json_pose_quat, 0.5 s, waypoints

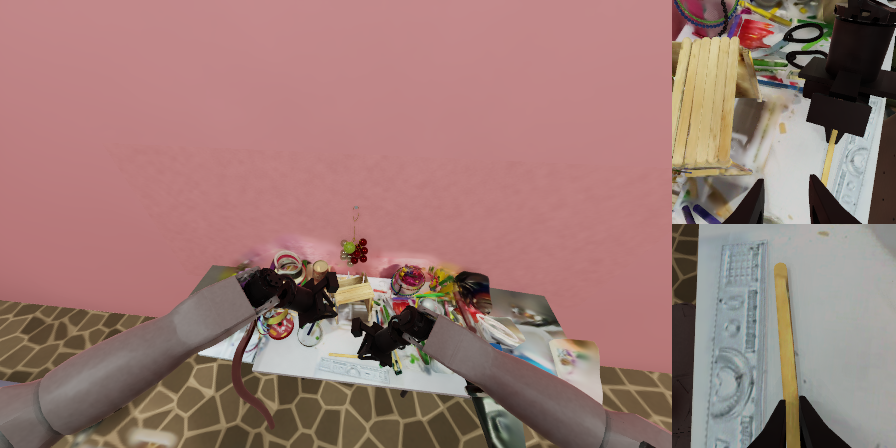R 437 -15 16, -5 60 -80, 97 -14 -17, 7. L 487 71 174, 14 -70 -70, -98 -20 0, 25. Base. Camera 157 58 755, 76 0 -65, 1 -100 0
{"right": {"position": [0.437, -0.015, 0.016], "rotation": [0.262, -0.735, -0.599, -0.178], "gripper": 0.007}, "left": {"position": [0.487, 0.071, 0.174], "rotation": [0.245, 0.715, -0.583, 0.298], "gripper": 0.025}, "base": [0.000, 0.000, 0.000]}

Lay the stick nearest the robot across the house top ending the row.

{"right": {"position": [0.435, -0.016, 0.017], "rotation": [0.262, -0.735, -0.599, -0.177], "gripper": 0.005}, "left": {"gripper": 0.026}}
